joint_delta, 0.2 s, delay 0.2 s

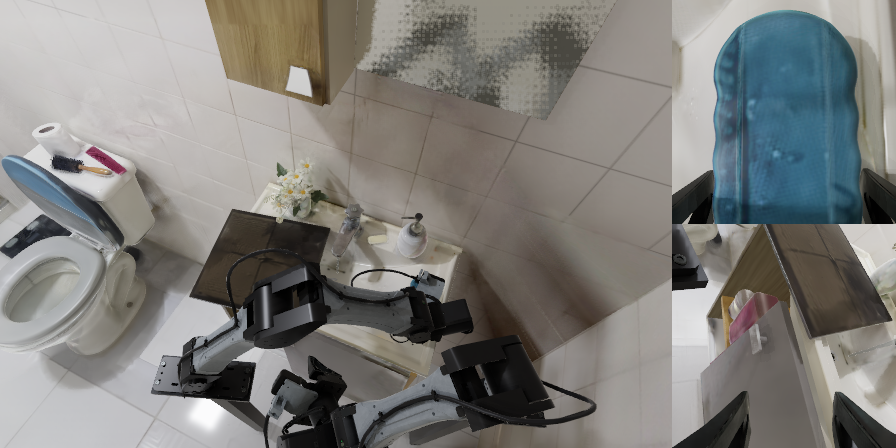R joints 109 111 61 -21 57 24, 17 86 65, 75 43 -51, 67 -45 60, 50. L joints -78 130 96 -39 -28 -54, 183 -152 22, 51 -15 -85, -32 -95 -3, 83. Camera -164 21 886, 56 3 -83, 8 -100 1

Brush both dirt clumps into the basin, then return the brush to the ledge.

R500500500500500500501 L478415555352488476501
